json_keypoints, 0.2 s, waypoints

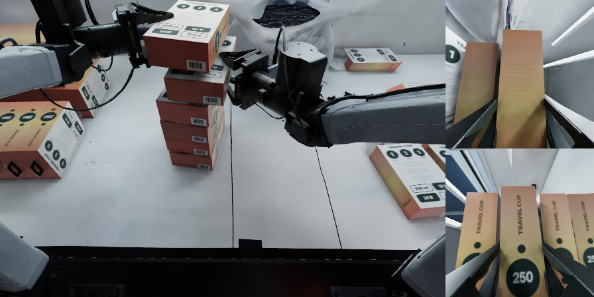R 407 1 264, 74 67 -2, -1 -2 -100, 56. L 428 118 334, 39 -92 -3, 6 -1 100, 57. Camera -81 0 550, 66 2 -75, 1 -100 -1
{"right": {"points": [318.9, -79.6, 267.2, 408.0, 2.0, 302.4, 406.9, 0.7, 226.6]}, "left": {"points": [380.3, 228.3, 337.6, 430.0, 117.8, 372.0, 425.4, 118.4, 295.5]}}

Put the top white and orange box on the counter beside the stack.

{"right": {"points": [318.6, -78.8, 269.5, 407.7, 2.2, 304.1, 407.6, 1.1, 232.0]}, "left": {"points": [379.9, 234.3, 360.1, 430.0, 125.2, 396.2, 430.3, 125.6, 323.3]}}
